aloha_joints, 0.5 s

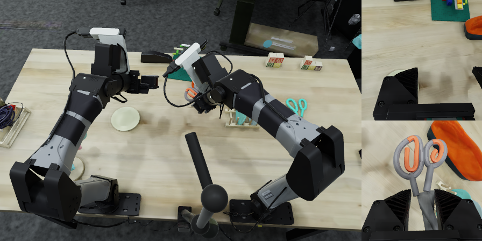R joints 38 83 74 -50 14 -15, 322 -54 187, 54 12 -83, 66 -68 33, 37. L joints -9 67 65 -41 5 -5, 348 176 237, 70 -19 -69, -15 -98 12, 93. Camera -196 0 869, 53 3 -85, 6 -100 0
[-0.164, 1.168, 1.128, -0.716, 0.086, -0.091, 1.00, 0.662, 1.454, 1.299, -0.875, 0.250, -0.256, 0.40]

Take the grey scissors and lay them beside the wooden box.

[-0.264, 1.514, 1.527, -0.948, 0.101, -0.182, 1.00, 0.993, 1.292, 0.958, -0.604, 0.669, 0.078, 0.00]
